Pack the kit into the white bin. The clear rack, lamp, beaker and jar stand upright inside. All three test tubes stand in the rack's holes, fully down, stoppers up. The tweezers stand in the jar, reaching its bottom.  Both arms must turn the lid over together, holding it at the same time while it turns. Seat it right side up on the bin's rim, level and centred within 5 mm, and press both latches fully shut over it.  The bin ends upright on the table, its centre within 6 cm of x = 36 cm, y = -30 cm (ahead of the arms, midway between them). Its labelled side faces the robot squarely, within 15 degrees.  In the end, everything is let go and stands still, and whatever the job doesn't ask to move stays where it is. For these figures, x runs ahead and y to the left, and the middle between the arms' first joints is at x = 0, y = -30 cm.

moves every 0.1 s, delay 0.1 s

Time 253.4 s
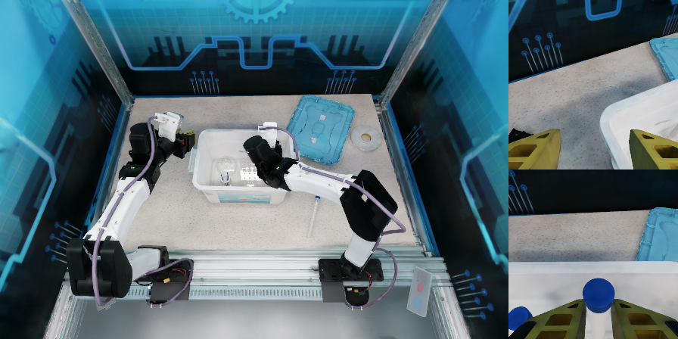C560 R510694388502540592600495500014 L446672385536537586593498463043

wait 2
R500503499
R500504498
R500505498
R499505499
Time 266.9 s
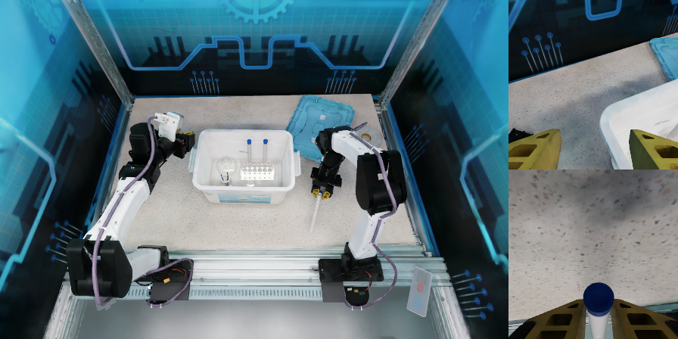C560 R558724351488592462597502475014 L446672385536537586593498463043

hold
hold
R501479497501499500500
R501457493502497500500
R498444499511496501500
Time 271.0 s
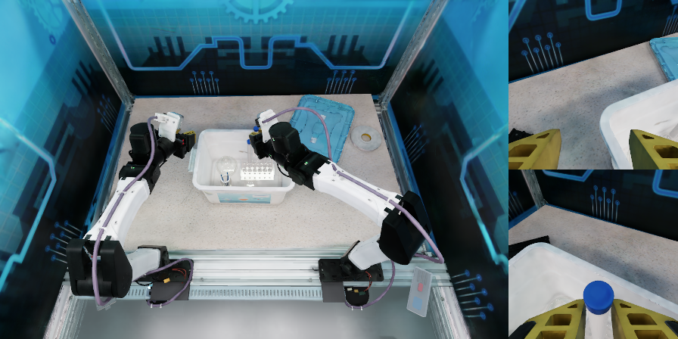C560 R503674379452538579585498553014 L446672385536537586593498463043

R492518507506501501500
R492514508507501502500
R492511508507501503500
R492507509508501503500
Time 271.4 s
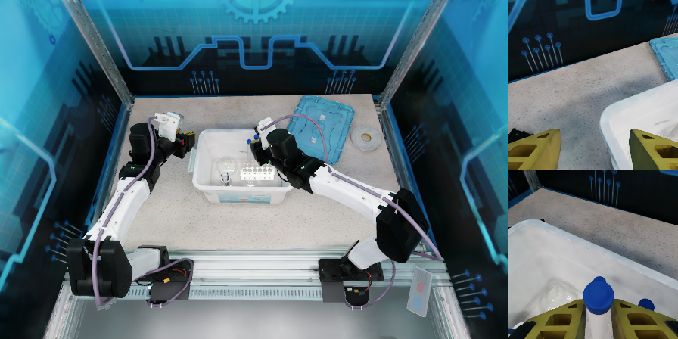C560 R503682378453543577585497553014 L446672385536537586593498463043

R491505509509501504500
R491505509509501504500
R492506509509501504500
R492506509509501504500
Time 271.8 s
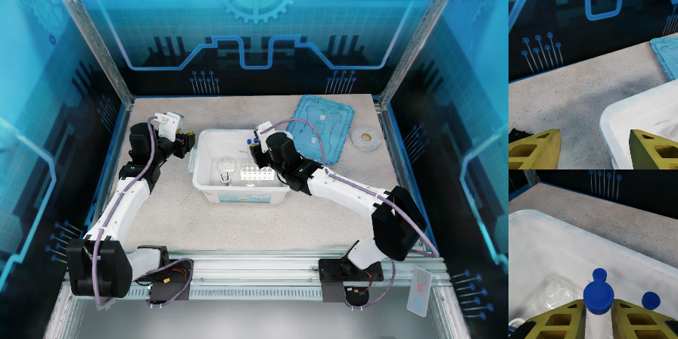C560 R503687378453543577584497553014 L446672385536537586593498463043

R492506509509501504500
R493502508509501504500
R493501508508501503500
R493500508508501503500
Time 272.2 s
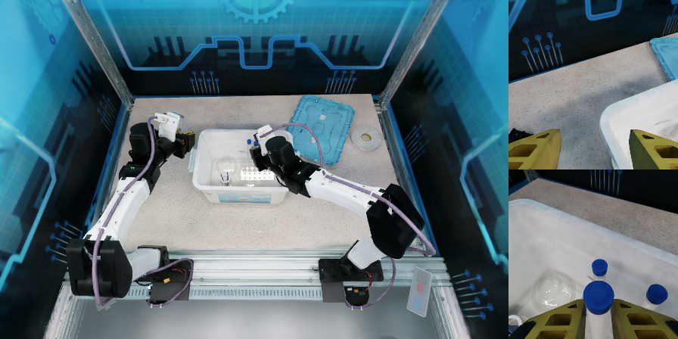C560 R503690378453544577584497553014 L446672385536537586593498463043

R493500508508501503500
R494503507507501503500
R495504506507501502500
R495505506507501502500
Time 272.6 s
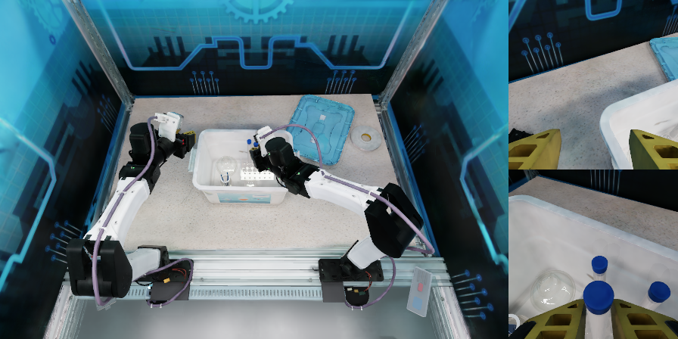C560 R503692378453544576584497553014 L446672385536537586593498463043

R495502506507501502500
R494500507507501502500
R494497507508501503500
R494496507508501503500
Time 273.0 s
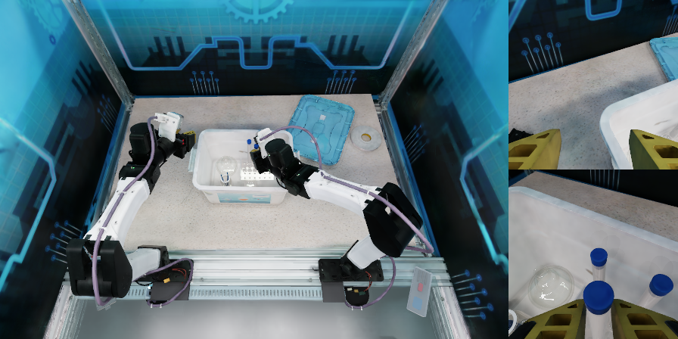C560 R503694378454545576584497553014 L446672385536537586593498463043

R494496507508501503500
R494496507508501503500
R494495507507501503500
R495489508507501504500
R496488507506501504500
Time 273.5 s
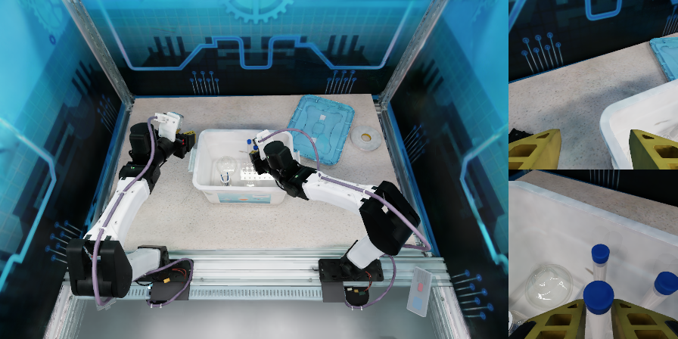C560 R502696378454545577585495553014 L446672385536537586593498463043

R497489505505500504500
R497490504504500504500
R498492502503500503500
R498494502
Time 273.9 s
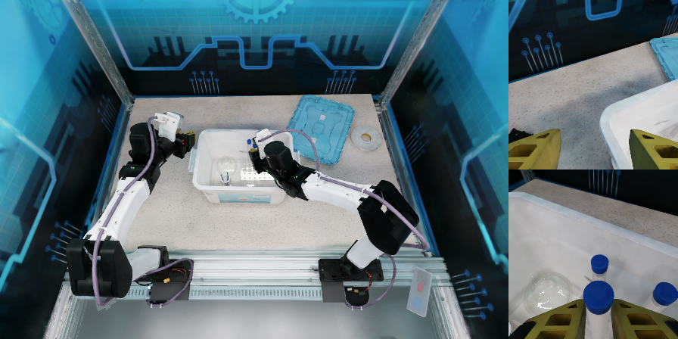C560 R502694379454540579585495553014 L446672385536537586593498463043

R499497501
hold
hold
hold
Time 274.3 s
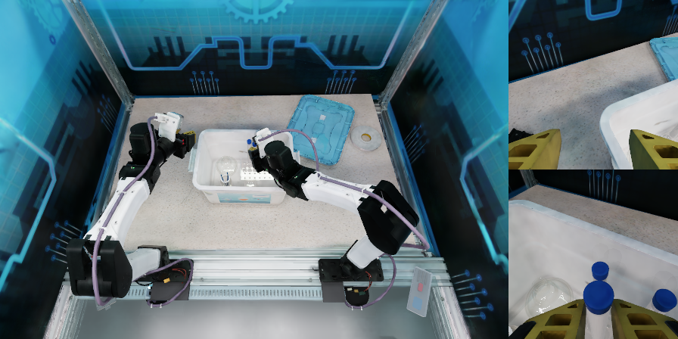C560 R501693380453539579585495552014 L446672385536537586593498463043

R502497498497500498500
R504494496495500496500
R504484496496500496500
R502470498498500498500
R501459498
R502454498
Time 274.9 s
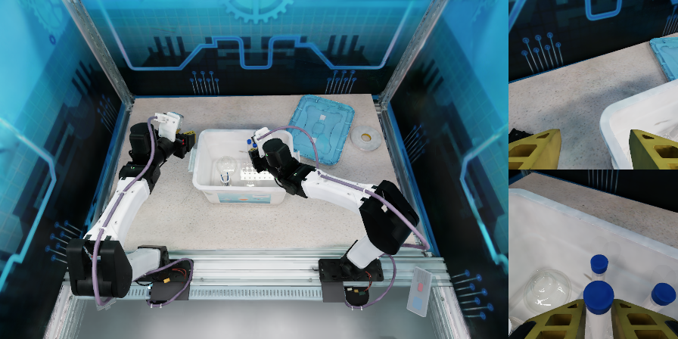C560 R502693380455544578585494553014 L446672385536537586593498463043

R503454497
R503457496
R504460496
R505461495
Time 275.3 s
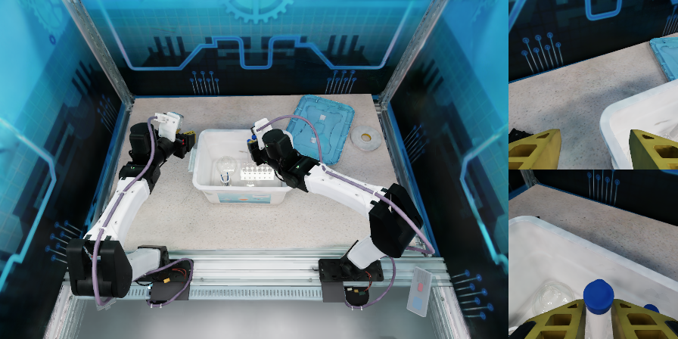C560 R501683380455543578585494553014 L446672385536537586593498463043

R506460494
R507460493499500499500
R509459490496501499500
R511458488493501499500
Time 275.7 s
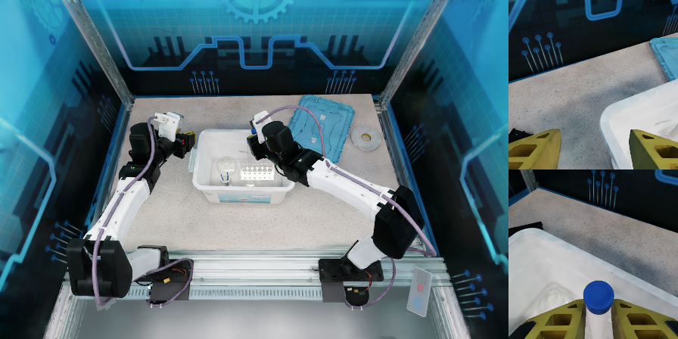C560 R501675380455545577585494553014 L446672385536537586593498463043

R518457482486504500500
R524458476480506502500
R531467471475508504500
R535480468471509504500
